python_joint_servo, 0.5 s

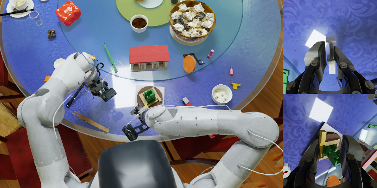R joints -144 60 150 -126 -28 -23 40, 346 6 130, 34 41 -85, 65 55 52, 37. L joints 152 76 -110 -69 74 -35 58, 460 178 70, -22 -30 -93, -65 75 -9, 13. Camera 58 -22 1139, 36 1 -93, 1 -100 -1
right.servo_j([-2.506, 1.042, 2.614, -2.203, -0.489, -0.402, 0.699])
right.gripper.move(0.037)
left.servo_j([2.658, 1.325, -1.916, -1.208, 1.300, -0.610, 1.021])
left.gripper.move(0.013)

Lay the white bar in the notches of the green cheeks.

right.servo_j([-2.549, 0.813, 2.549, -2.377, -0.969, -0.219, 0.531])
right.gripper.move(0.038)
left.servo_j([2.641, 1.169, -1.948, -1.297, 1.023, -0.689, 0.903])
left.gripper.move(0.000)
